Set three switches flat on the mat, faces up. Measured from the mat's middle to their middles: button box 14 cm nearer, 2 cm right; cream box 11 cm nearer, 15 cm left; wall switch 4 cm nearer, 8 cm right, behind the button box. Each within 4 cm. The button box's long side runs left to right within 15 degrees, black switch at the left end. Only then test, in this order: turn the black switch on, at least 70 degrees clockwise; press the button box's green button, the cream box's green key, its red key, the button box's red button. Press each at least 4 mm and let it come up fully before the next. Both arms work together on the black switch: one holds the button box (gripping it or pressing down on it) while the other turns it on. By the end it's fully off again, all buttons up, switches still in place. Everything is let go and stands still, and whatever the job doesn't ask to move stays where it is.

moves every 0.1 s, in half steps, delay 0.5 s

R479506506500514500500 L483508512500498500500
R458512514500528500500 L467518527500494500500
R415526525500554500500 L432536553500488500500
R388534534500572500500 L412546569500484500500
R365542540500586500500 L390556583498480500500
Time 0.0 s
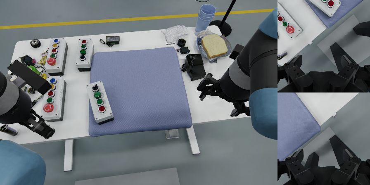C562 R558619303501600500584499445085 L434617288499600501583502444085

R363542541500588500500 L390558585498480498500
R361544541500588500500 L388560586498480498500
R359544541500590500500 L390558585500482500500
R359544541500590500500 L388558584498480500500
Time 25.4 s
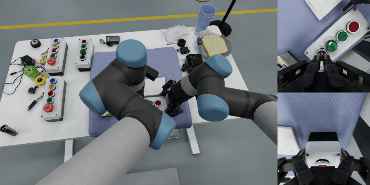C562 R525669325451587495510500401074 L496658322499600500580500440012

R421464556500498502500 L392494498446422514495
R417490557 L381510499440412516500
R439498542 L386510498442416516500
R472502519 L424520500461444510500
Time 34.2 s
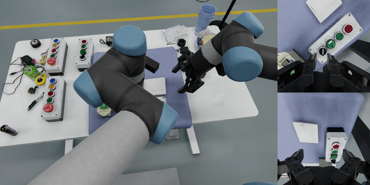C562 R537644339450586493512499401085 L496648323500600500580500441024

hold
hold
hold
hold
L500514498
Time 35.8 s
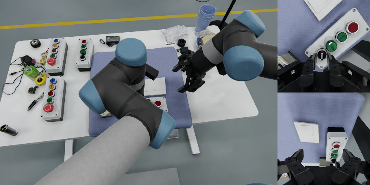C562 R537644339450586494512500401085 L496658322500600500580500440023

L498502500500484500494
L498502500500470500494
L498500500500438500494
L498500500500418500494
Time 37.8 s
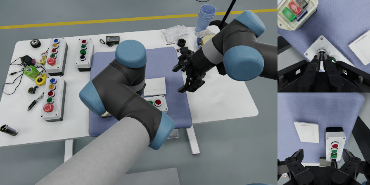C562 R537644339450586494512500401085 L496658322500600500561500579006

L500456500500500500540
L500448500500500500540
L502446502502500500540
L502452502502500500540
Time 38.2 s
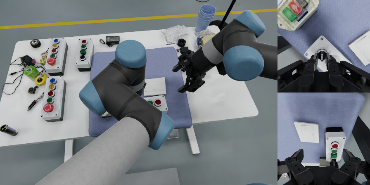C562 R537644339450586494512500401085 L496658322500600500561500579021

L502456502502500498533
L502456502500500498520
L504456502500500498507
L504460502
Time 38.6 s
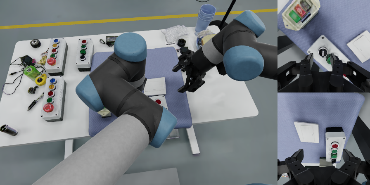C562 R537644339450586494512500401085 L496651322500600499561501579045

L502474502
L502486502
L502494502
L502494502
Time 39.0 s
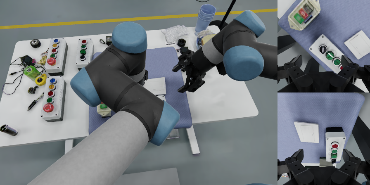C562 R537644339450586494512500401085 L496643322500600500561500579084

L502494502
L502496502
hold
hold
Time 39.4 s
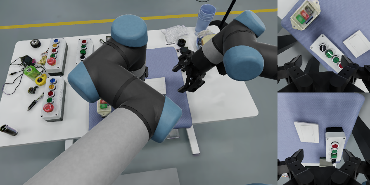C562 R537644339450586494512500401085 L496640322500600500561500579084

hold
hold
hold
hold
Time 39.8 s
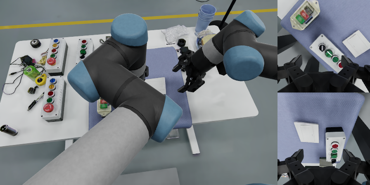C562 R537644339450586494512500401085 L496640322500600500561500579084

hold
hold
hold
hold
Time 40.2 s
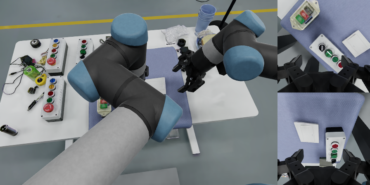C562 R537644339450586494512500401085 L496640322500600500561500579084

hold
hold
hold
hold
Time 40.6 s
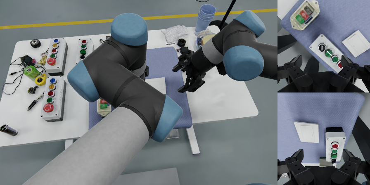C562 R537644339450586494512500401085 L496640322500600500561500579084

done
